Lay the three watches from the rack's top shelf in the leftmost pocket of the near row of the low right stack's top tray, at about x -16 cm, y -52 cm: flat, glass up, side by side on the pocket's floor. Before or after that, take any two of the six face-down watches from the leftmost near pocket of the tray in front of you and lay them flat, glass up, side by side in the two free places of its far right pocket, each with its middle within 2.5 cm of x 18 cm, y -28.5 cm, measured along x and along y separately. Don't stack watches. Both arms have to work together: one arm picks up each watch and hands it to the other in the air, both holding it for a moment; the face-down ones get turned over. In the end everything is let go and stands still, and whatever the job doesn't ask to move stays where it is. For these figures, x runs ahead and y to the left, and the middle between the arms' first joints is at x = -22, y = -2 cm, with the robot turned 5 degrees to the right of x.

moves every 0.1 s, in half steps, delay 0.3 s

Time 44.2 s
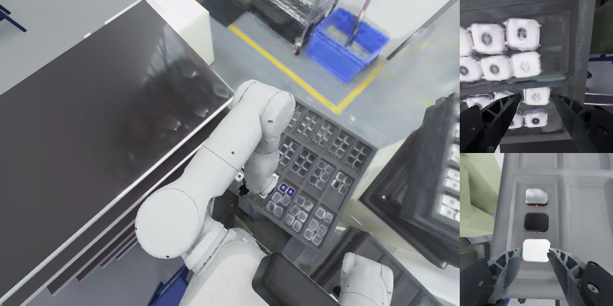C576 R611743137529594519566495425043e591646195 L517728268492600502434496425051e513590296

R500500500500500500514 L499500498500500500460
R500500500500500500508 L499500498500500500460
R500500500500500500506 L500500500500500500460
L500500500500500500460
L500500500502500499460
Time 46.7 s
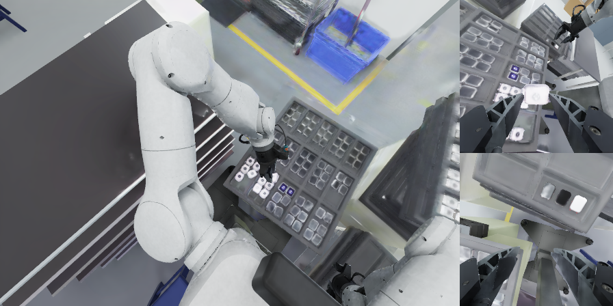C576 R597711180507600506451509413060e597585224 L540676269537571439465450421043e468567306

R471436601519536533500 L549440508459488494490
R468436596519534535500 L551440507459492494490e508540514
R471436596520532534500 L551440504458492492490e514544512
R471438592520532537500 L551438504459490489490
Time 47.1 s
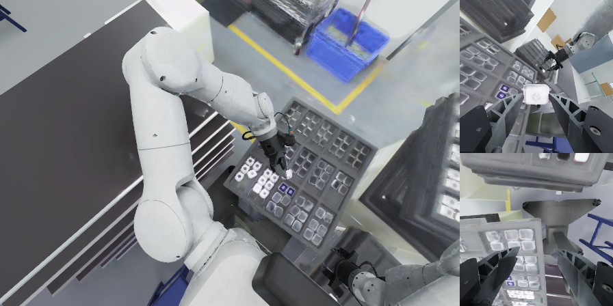C576 R589699199485597518427502431060e594567221 L549661270550547427470430435043e464572308

R471438589518530538500 L546440503461492488490
R472438586519528540500e531458412 L536452502471494490490
R472436586520526542500e541468397 L527466503479494492490
R474432590521528543500 L515482502488496495490
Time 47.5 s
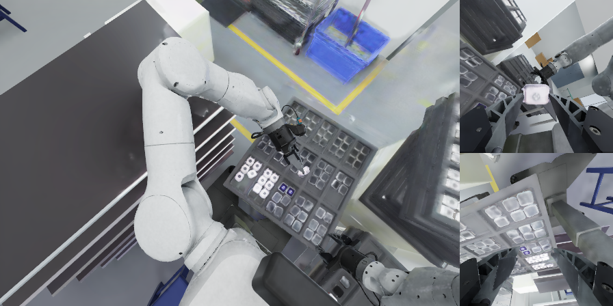C576 R582689214468589532416488448060e593557214 L558649271556523420468417454043e467578309

R472432586519526544500 L505496501
R473432581518524550500 Le513490499
R475430580517522553500 Le515488498
R480430577518522554500
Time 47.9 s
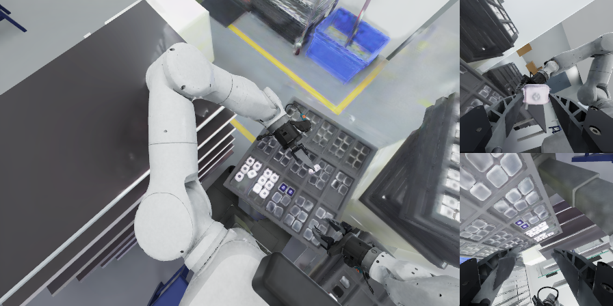C576 R574674233448568552415463464060e601553196 L562643271559509420465413464043e469581310

R478432573519520556500
R483436566519518559500
R485436560517516560500
R491446552515512556500
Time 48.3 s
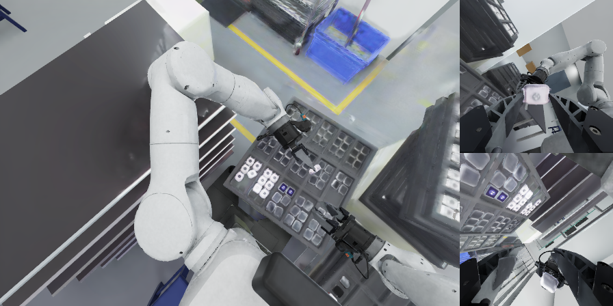C576 R570662247437542565427439469060e608559185 L562643271559509420465413464043e470580310

R493452544514508552500
R497472527509506534500 Le512490497
R498486515505502520500 Le512490497
R500494507502502508500
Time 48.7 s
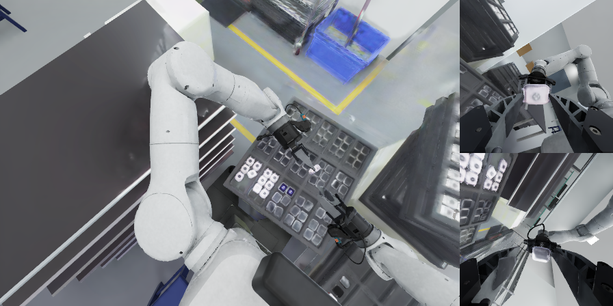C576 R567648259434506575455417467060e614572179 L562643271559509420465413464043e470580310

Re503508489
hold
hold
hold
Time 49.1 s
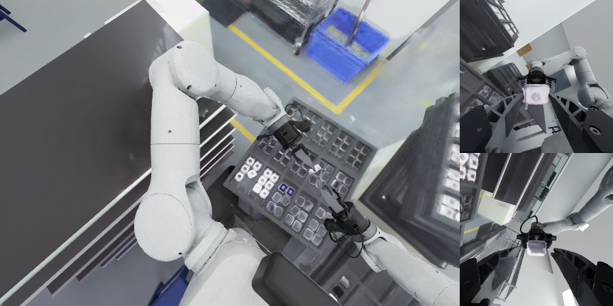C576 R567646262435496576464413465060e616578178 L562643271559509420465413464043e472579310

hold
R496498509
R491494519
R480492533
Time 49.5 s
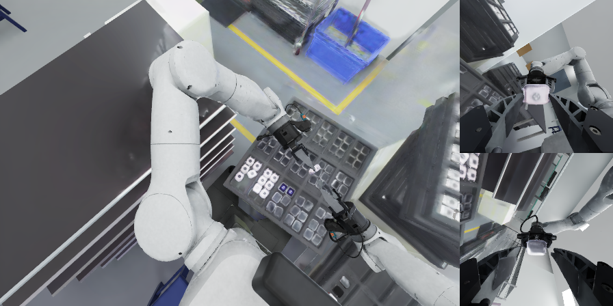C576 R567645262435495576465413465060e616579178 L562643271559509420465413464043e472579310

R472492542
R472494535
R477496523
R487498513
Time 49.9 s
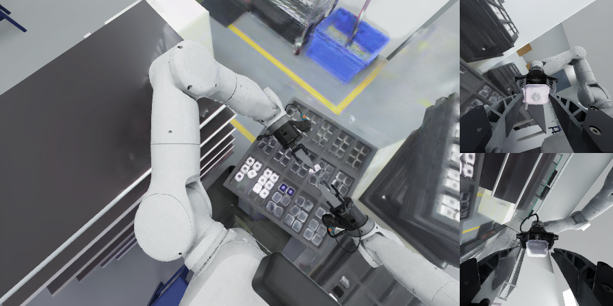C576 R564644268436496577464413465060e616579180 L562643271559509420465413464043e472579310

R492498507
R498500504500498500460
R497500502500498500460
R498500501500500500460
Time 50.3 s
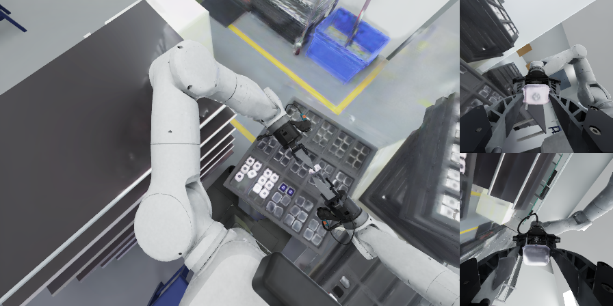C576 R561644271436495576465413465060e616579184 L562643271559509420465413464043e472579310

R498500501500500500460
R498500501500500500460
R498500501500500500460
hold
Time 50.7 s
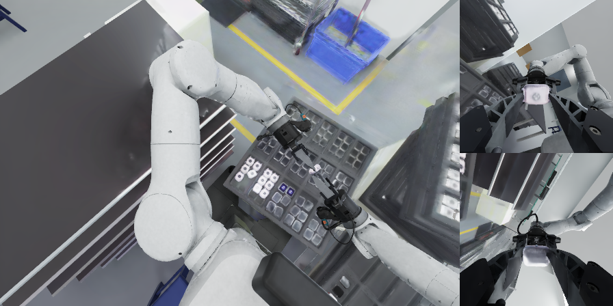C576 R561644271435495576465413465043e616579184 L562643271559509420465413464043e472579310

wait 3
L500500500500500500517
L500500500500500500517
R502500496 L494500506500500500515
R509500492 L489498513
R524506481498504501490 L469496526507504500500
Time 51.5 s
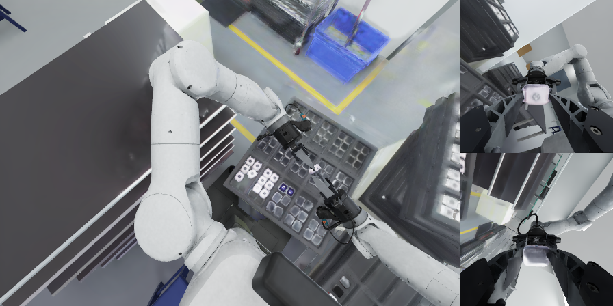C576 R561644271435495576465413465043e616579184 L562643272559509420465413464050e472579310

R535512472496508500490 L452492533515506498500
R542532473482520501490 L438488525533512492500
R545546478473530502490 L427488513546520491500
R545556485467536503490 L423486504551524488493
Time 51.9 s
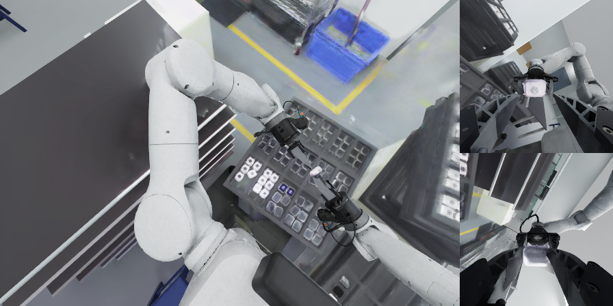C576 R564645268437497577465412467043e616579181 L557642275557513419464415461058e468576309

R543562493464540505490e500500461 L422492497553526487493e419456469
R540562497464540505490e500504468 L420502494552528486495e415470467
R541562499464540505490 L423506495551528484500
R542564501462536506490 L423522495550528482500
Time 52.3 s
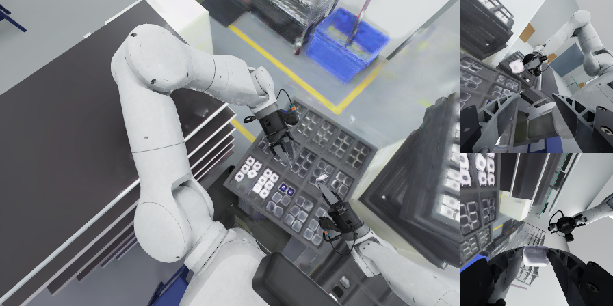C576 R571656266454513588462408494043e616578176 L543642276546536419452434443054e458568305

R540562502463536508490 L425532495548530483500
R541562503461534509490 L428546496545530482500
R539564503461532509490 L432554496543530482500
R543562505461530509490e502512515 L440568496539528484500
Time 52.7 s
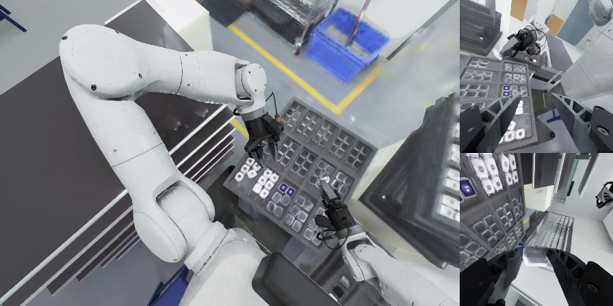C576 R581671265480538590469410531043e616579173 L526646276535561429432464436052e442563298

R545562506461530509490e502514520 L447578497537526485500e450528478
R551558507462532511490 L456590496535522489500e463532489
R550558505460530512490 L466598494533518490500
R550556503460528512490 L476604495532516495500
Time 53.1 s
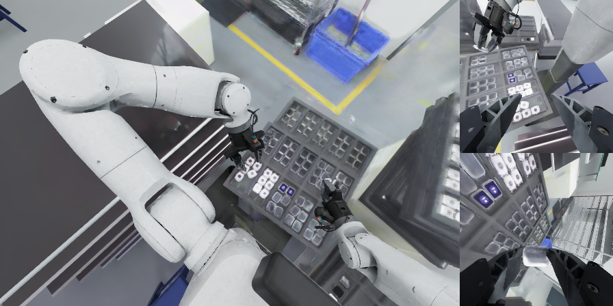C576 R591686265499566575489425566043e616580178 L512662277529580448415497447052e431565293

R551554500459530510490 L483610494528512500500
R551552496459532510490 L500606496526506505500
R548550495460530512490e494526545 L509602495525502511500
R547550489462532513490e495534543 L520594495525500518500
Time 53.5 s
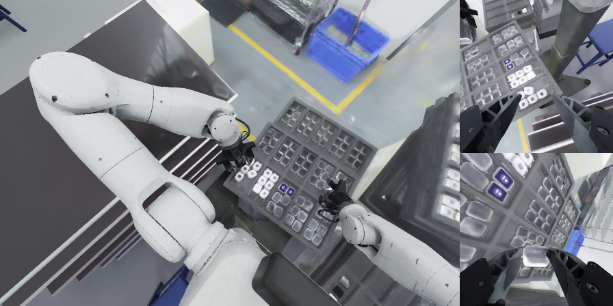C576 R600698264505584554510446584043e616581185 L507680279529589465410513458052e429571294

R546550484462536513490 L523592496524498525500
R543546482463534512490 L535586493525496530500
R543542482465534511490 L541584494525494534500
R534536482471528510490 L544566495520496530500
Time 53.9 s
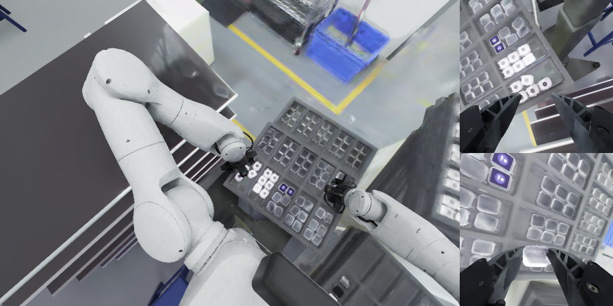C576 R609709260505598520538480590043e614587196 L511702281517598488409511460052e448582305

R529528485479522508490 L537550496517496525500
R517516493490510503490 L521526499510498513500e578514491
R510506501 L507508496e536496495
L496500505
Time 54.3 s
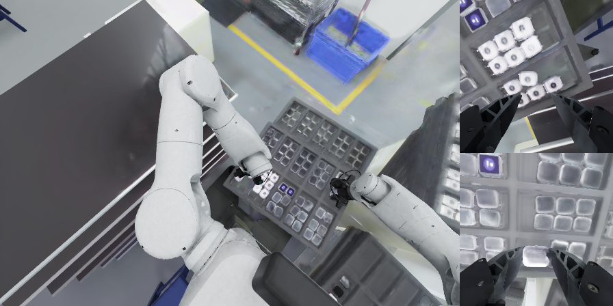C576 R615716256499600500555501583043e612592204 L517715281498600503410499457052e474590311

R504500500 L497500502
R504500500
R504500500
R504500500
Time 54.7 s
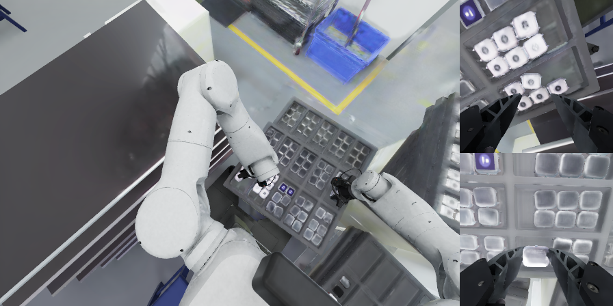C576 R616717256498600497557503582043e611595206 L519717281494600505410497456052e483592310

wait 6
R500510500 L507508496
R499522498 L514514492
R495540496498502501490 L522526487500498500500
R492552498 L524534486e558514484
R492546498 L517538490e562508482
R492536498 L505536501
R494520501 L499530503
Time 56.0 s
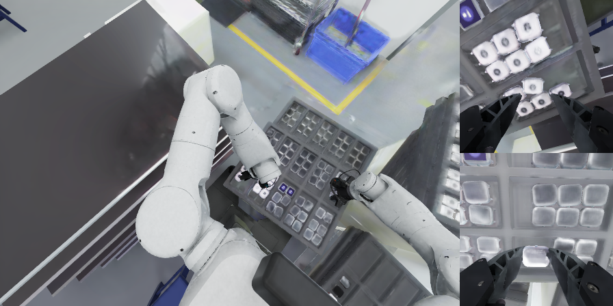C576 R617722256499600497558503581043e610598206 L522720279494600504411497455052e486595309

R494512501 L497524499e532502488
R495504503 L498514504e532492488
R495502503 L497506506
R495500503 L500502504
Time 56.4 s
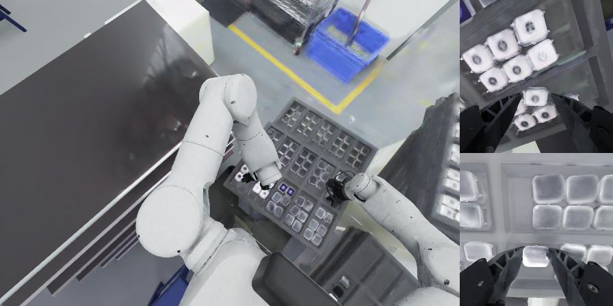C576 R617728255498600497558503581043e609603208 L523727278494600504411497455052e495596307

R495500503 Le510496497
Le510496497
L502500503
hold
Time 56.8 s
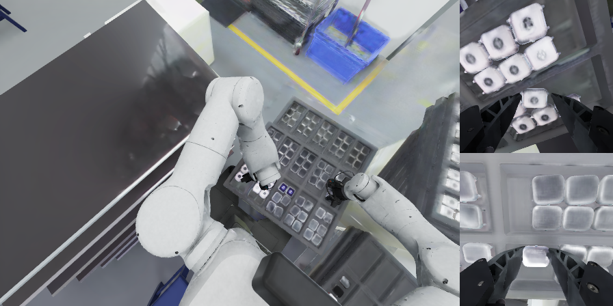C576 R616729255498600497558503581043e609603208 L523728278494600504411496455052e498595305

hold
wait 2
R500500500499500498514 L500500500500500500460
R500500500499500498508 L500500500500500500460
R500500500500500500506 L500500500500500500460
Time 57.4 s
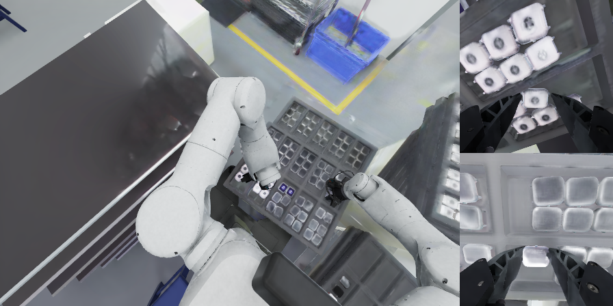C576 R616729256498600497558503581043e609603209 L523728278494600505410497456052e499595305

L500500500500500500460
L500500500500500500460
hold
R502490499 L500488500
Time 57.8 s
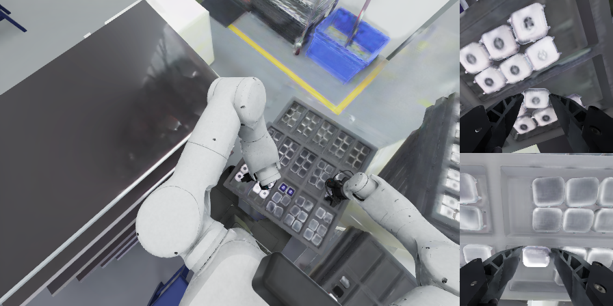C576 R616729256498600497558504581051e609603209 L523728278494600505410497456043e499595305

R502478499 L500478500
R498448501502500503500 L502450499496498498490
R495426503504500507500 L506428499493496492490e484422500
R482410513512502521500 L524410497483492480490e452408505
R465406519519504533500 L528404500475490473490
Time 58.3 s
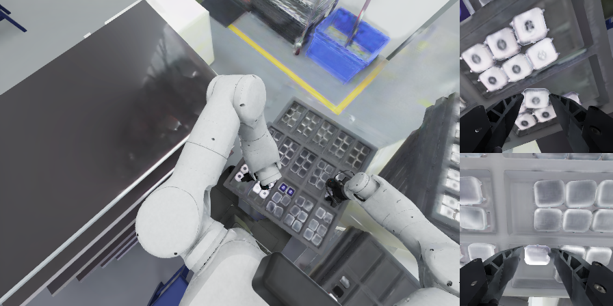C576 R615725255497600497558504582051e610599206 L523723278494600504411496455043e496589305

R455408522525506543510e528482414 L532404500469484467490
R447412524528506551510e525504413 L537406496467482464490
R444416524530508554506 L539408495464480463490
R442420520530508554500 L542408496463480461490
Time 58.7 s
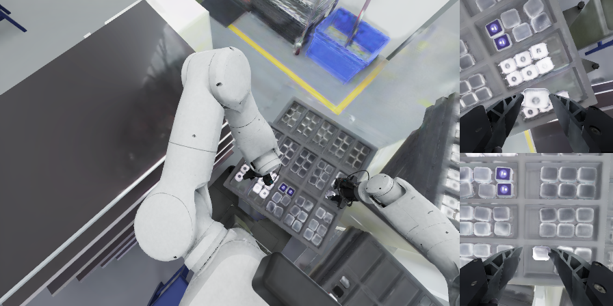C576 R607707258475596508558508581054e614592196 L529705276513598486414504448043e482576307

R445422516532508553500 L545408497464478463490
R445422514532506553500 L545410494462478464490
R446422511533504552500 L551412493461478465490e415536490
R450422509532504551500e499544459 L553414494459478466490e432544491
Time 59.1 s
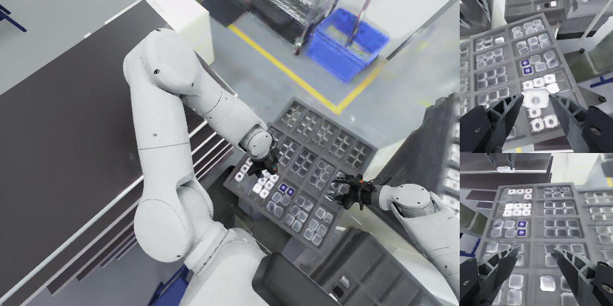C576 R596691262444578527557513581060e617594183 L537688275538586467423510436043e461572307

R450424506532502551500e496550465 L559414493458478464490
R450424506535502551500 L559418493459478466490
R450428502536500549500 L559422493460480468490
R451428499536498549500 L560422492461480470490
